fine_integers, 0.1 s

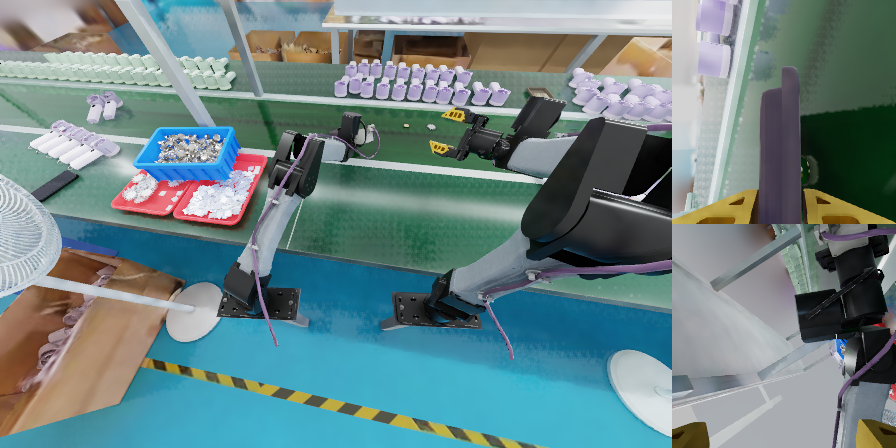R 411 -240 239, 65 74 -15, -46 23 -86, 56. L 666 -3 52, 93 -4 -37, -37 -24 -90, 13. Camera -77 4 573, 50 5 -86, 4 -100 -3
41115,-24040,23936,-13974,10020,-1465,5551,66596,-338,5233,-16797,13594,-11849,1339

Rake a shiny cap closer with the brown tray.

41104,-24036,23912,-13972,10028,-1456,5592,61740,-3412,5609,-17759,13577,-11830,0
